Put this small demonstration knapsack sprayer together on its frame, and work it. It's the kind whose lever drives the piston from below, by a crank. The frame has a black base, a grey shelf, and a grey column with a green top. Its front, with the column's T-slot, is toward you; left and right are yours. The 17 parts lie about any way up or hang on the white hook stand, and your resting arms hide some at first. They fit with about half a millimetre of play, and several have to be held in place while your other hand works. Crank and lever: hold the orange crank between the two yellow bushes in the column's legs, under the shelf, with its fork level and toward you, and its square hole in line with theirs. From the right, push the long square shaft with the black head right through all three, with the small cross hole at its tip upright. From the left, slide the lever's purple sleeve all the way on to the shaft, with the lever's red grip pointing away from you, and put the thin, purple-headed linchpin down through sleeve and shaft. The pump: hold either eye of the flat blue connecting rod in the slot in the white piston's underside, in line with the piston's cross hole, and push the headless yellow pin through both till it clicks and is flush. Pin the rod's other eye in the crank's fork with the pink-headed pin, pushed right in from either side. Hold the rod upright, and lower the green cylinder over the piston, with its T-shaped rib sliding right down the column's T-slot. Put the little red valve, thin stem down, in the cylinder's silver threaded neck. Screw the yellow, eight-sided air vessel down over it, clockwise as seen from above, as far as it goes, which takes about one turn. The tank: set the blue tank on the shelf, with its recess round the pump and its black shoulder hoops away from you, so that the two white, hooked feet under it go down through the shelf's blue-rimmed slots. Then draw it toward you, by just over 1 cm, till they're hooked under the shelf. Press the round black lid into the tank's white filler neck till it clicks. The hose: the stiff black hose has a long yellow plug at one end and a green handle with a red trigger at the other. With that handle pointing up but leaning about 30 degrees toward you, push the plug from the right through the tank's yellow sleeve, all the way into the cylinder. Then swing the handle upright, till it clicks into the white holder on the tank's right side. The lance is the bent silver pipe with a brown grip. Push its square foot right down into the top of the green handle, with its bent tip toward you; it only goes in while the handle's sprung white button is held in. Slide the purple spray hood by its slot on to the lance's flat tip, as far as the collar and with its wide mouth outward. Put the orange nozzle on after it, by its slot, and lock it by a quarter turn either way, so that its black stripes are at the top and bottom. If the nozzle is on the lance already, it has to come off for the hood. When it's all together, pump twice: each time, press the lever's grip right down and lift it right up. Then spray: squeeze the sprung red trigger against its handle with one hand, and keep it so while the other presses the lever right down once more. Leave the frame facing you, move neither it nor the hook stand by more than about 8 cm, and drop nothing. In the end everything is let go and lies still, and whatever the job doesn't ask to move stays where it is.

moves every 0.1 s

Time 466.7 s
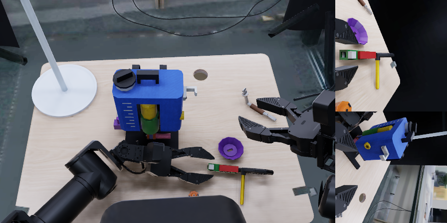C557 R548667357435543562569501572064e585686252 L532718344595531502490536407042e426682278

L506503501
L505503500
L506503500
L507502500
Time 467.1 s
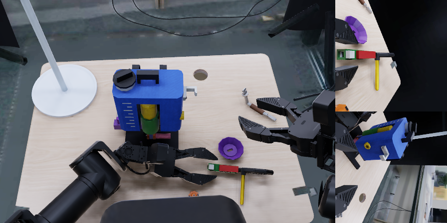C557 R548667357435543562569501572064e585686252 L535720344595531502490536407042e428682279

L507502501
L504502501500500500460e500497505
L501501500500500500460e497497504
L499501500500500500468
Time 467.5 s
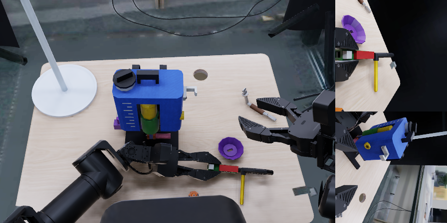C557 R548667357435543562569501572064e585686252 L536720344595531502490536407020e429682281

L499501500500500500481
L499501500500500500481
L499501501500499500481
hold
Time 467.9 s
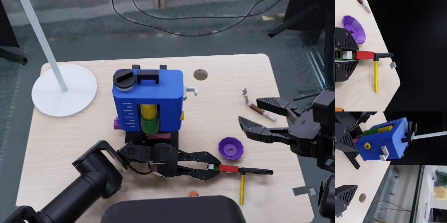C557 R548667357435543562569501572064e585686252 L536720344595531502490536407020e428681280

hold
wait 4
L500485499
L500469499
L497453499504502501490
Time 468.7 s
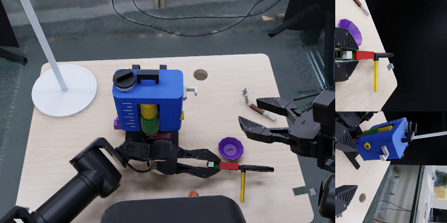C557 R548667357435543562569501572064e585686252 L536714344595532503490535407020e424681280

L494450497508504502490
L486451497515506505490
L480456495520507509490
L477459495522507510490
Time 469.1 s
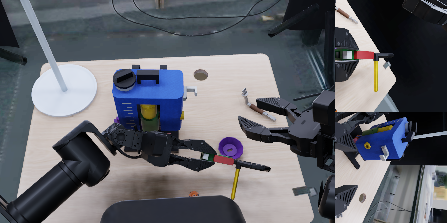C557 R548667357435543562569501572064e585686252 L529697342591542503479552417020e413675281

L478459493522508510490
L477461493522509510490
L477460494522508510490
Re506498499 L477464495522508510490
